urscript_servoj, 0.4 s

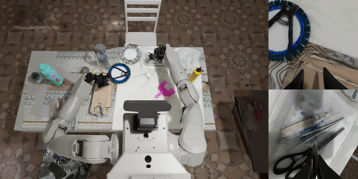R joints -48 -18 44 46 44 15 60, 796 -144 56, 27 27 -92, 82 43 37, 9. L joints 7 51 -21 -104 -1 31 64, 502 257 122, 17 -52 -84, -96 -28 -2, 30. Camera -15 51 1409, 34 0 -94, 1 -100 1
servoj([-0.8333, -0.3201, 0.7627, 0.8005, 0.7739, 0.2656, 1.0404]) # right
rq_move(229) # right
servoj([0.1202, 0.8866, -0.3641, -1.8142, -0.0099, 0.5430, 1.1209]) # left
rq_move(171) # left

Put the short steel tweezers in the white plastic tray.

servoj([-0.8909, -0.2298, 0.7849, 0.6026, 0.8163, 0.3294, 0.9287]) # right
rq_move(184) # right
rq_move(168) # left
